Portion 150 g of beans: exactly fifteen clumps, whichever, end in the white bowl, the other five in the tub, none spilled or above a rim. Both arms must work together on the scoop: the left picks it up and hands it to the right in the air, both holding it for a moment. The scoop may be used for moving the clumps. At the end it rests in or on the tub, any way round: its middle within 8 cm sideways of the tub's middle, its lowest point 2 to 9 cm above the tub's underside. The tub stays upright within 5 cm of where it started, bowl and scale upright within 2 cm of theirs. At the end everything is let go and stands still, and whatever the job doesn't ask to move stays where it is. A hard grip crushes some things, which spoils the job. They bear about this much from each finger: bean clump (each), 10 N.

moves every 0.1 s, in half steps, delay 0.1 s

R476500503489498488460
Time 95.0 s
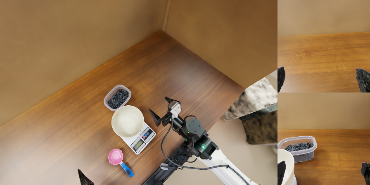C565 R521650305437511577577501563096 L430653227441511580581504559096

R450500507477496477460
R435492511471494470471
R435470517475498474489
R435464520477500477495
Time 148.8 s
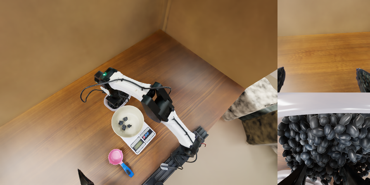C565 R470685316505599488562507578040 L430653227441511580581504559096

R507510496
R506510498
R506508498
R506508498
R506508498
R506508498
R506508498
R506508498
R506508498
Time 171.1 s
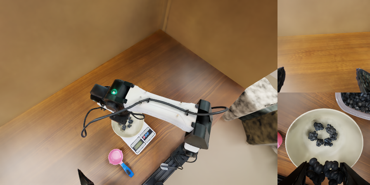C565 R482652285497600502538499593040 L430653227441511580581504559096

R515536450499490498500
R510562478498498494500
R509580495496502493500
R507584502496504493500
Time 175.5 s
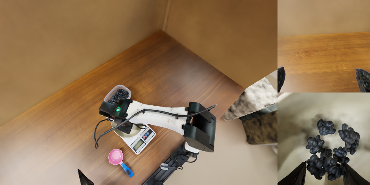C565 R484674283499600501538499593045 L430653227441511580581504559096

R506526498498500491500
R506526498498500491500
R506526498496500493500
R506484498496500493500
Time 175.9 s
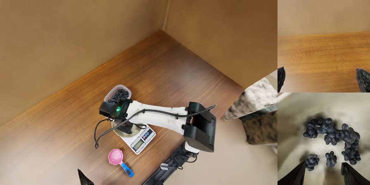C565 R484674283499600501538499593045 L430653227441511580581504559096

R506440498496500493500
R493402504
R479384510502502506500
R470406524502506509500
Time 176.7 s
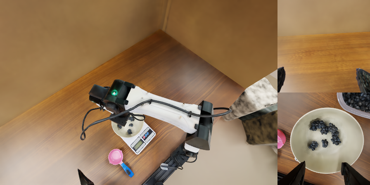C565 R479649289496600502544500590045 L430653227441511580581504559096

R448516565498522501500
R445512564500522503500
R445512564501522504500
R449522560500520503500
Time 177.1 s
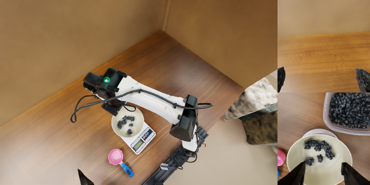C565 R470648300491600505554501584045 L430653227441511580581504559096

R458534558497518500500
R474554549495512494500
R486564539495508491500
R494564529494506490500
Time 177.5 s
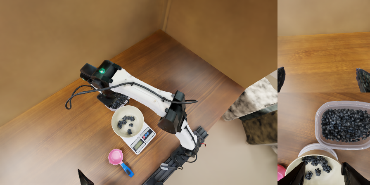C565 R467652309492600505560501580045 L430653227441511580581504559096

R493556522495502491500
R492554521496502493500
R490548519
R492546515496500495500
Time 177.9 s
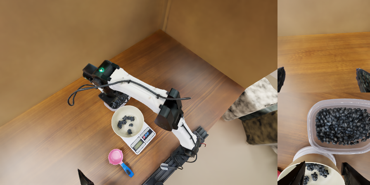C565 R467657312494600504562501578045 L430653227441511580581504559096

R495546512495500494500
R496552511495498491500
R496554511495498491500
R496550511495498491500
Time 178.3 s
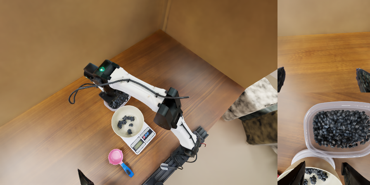C565 R466659313495600504563500578045 L430653227441511580581504559096

R498544507496498493500
R497540505495498494500
R497536503496496495500
R498536501495496494500
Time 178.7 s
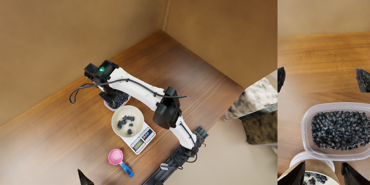C565 R466660314495600504563500577045 L430653227441511580581504559096

R498536501496496493500
R500536500496498493500
R500534500496498493500
R500536500496498493500
R499534498495498494500
R500534500495498494500
R500536500496498493500
R500534500496498493500
R500536500496498493500
R499534498495498494500
R499536498495498494500
R499536498496498493500
R500534500496498493500
R500536500496498493500
R499536498495498494500
R500534500495498494500
R500536500496498493500
R500536500496498493500
R500536500496498493500
R499536498495498494500
R499534498495498494500
R505536509496498493500
R510538518496498493500
R513538521496498493500
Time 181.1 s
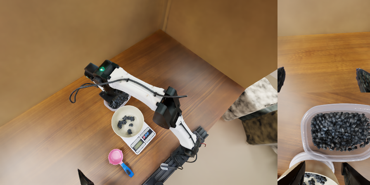C565 R467660315495600504563500577045 L430653227441511580581504559096

R513538521495496494500
R510540515495496494500
R509538513495496494500
R509536513496496493500
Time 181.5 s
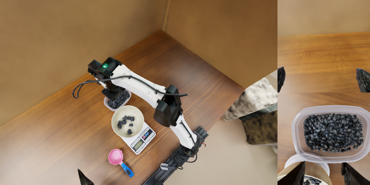C565 R469661319495600504564500577045 L430653227441511580581504559096

R509536513496496493500
R505536509495496494500
R503536503495496494500
R500534500495496494500
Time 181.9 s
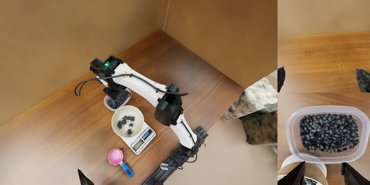C565 R470661320495600504564500577045 L430653227441511580581504559096

R500536500495496494500
R500536500495496494500
R500536500496496493500
R500536500496496493500
R500536500495496494500
R499536498495496494500
R499534498495496494500
R499536498495498494500
R499536498495498494500
R500536500495498494500
R500536500496498493500
R500536500496498493500
R500536500495498494500
R499536498495498494500
R499536498495498494500
R499536498495498494500
R499536498495498494500
R500536500495498494500
R500534500495498494500
R500536500495498494500
R500536500496498493500
R500536500496498493500
R496554517498498491500
R492574533498496491500
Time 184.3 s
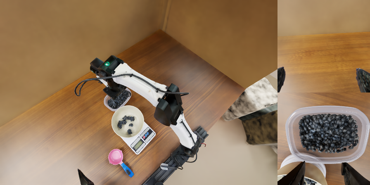C565 R470661321495600504563500578045 L430653227441511580581504559096

R491590545498496489500
R493588546499496490500
R492564536502496493500
R493552525503496495500
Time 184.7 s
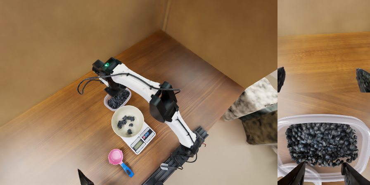C565 R469672326499600503563498577045 L430653227441511580581504559096

R492548521503496497500
R496554517502496496500
R504556510498496491500
R511562504495496488500
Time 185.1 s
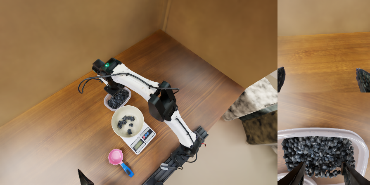C565 R467673329496600507563498578045 L430653227441511580581504559096

R510562502495496488500
R510562502495496491500
R511564501495498491500
R513564499494498490500
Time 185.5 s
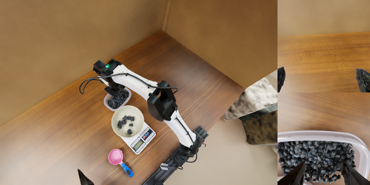C565 R467676330496600507563497578045 L430653227441511580581504559096

R510554499495498491500
R507548499495498491500
R509546498495498491500
R509544498495498491500
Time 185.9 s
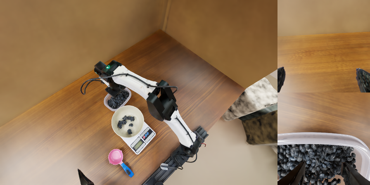C565 R468677330496600507563497578045 L430653227441511580581504559096

R509544498495496491500
R509544498495498491500
R509544498495498491500
R509544498495498491500
R509544498495498491500
R509544498495498491500
R509540498495498491500
R506526498498498494500
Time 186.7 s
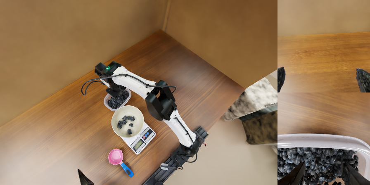C565 R468682330499600504562497578045 L430653227441511580581504559096

R503508500
hold
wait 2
R498506501
R498510501
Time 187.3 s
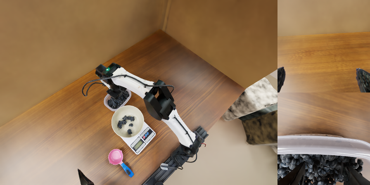C565 R469683330500600504562497579045 L430653227441511580581504559096

R500510500
R502512499
R500514500
R500516497
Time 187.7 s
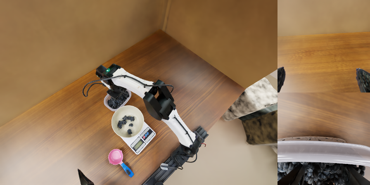C565 R469685330500600505562496579045 L430653227441511580581504559096

R500512497
R500510497
R499506496498500501494
R497504497498500501494
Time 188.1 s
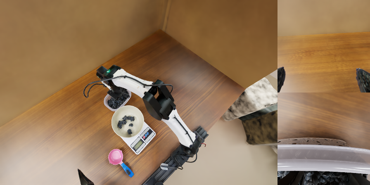C565 R469687330500600505562496579044 L430653227441511580581504559096

R499502496
hold
hold
R497500497
R497500497
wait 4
R499468496
R500436494
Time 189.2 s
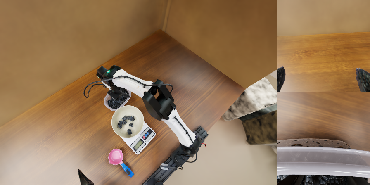C565 R470687330501600504562496579041 L430653227441511580581504559096

R499406493
R495392491504500510500
R506384476502500511500
R511366467500500516500
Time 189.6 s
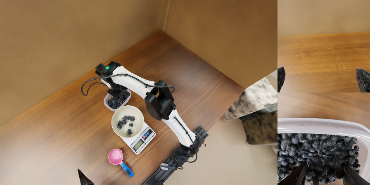C565 R473679327506600500561496579041 L430653227441511580581504559096

R501378477506500519500
R489404494508502522500
R489438499508502515500
R490456498505502512500
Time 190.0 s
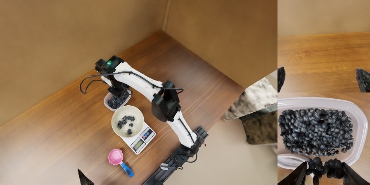C565 R474668324502600500562499579041 L430653227441511580581504559096

R490458498505502512500
R492458499504502510500
R493460498505502509500
R489460499506502510500
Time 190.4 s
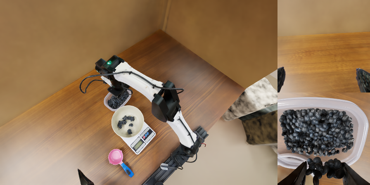C565 R474668324502600500562499579041 L430653227441511580581504559096

R490460501506502510500
R494462500505502509500
R493460498505502509500
R493460498505502509500
R492460499505502509500
R491462502506502510500
R491462502506502510500
R492462499505502509500
R493462498505502509500
R492462499505502509500
R493462501505502509500
R493462501505502509500
R492462499505502509500
R492462499505502509500
R490462501505502509500
R493462501505502509500
R493462501505502509500
R492464499505502509500
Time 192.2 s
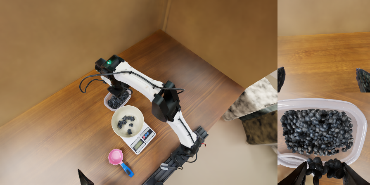C565 R474667324502600500562499579041 L430653227441511580581504559096

R492464499505502509500
R501446480505496509500
R511428464505490509500
R518416444505484509500
R520410432506480510500
R521426421506478510500
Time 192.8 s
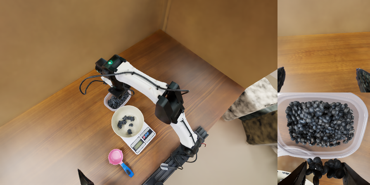C565 R476662320501600500559499581041 L430653227441511580581504559096

R523444416504478507500
R523456416504476507500
R521462418505476509500
R523464416505476509500
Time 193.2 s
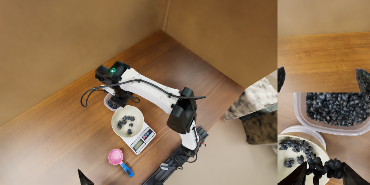C565 R482657305502600500548499588041 L430653227441511580581504559096

R523462416505478509500
R522468422505478509500
R520474426505480509500
R518496447504486507500
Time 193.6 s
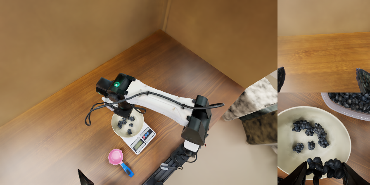C565 R486655292501600501538499593041 L430653227441511580581504559096

R514514467502490506500
R511536488500498503500
R509550498500500500500
R507550502
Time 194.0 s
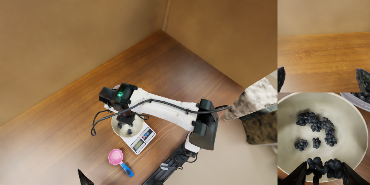C565 R487663289501600501535499594041 L430653227441511580581504559096

R508546503500502500500
R508540503
R507524505
R505524506499502498500
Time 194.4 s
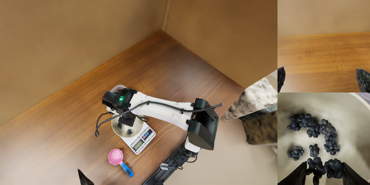C565 R488670290501600501536499593041 L430653227441511580581504559096

R502524506
R504526505
R504522502499502498500
R504518502
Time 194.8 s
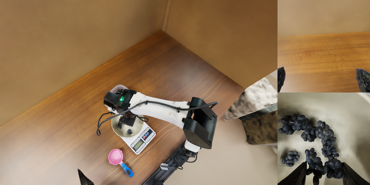C565 R488674291501600501537499593041 L430653227441511580581504559096

R503518503
R503518503499502498500
R504516502
R503510500
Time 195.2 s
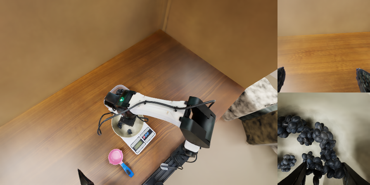C565 R489677291502600500537499593041 L430653227441511580581504559096

R501504502
hold
hold
hold
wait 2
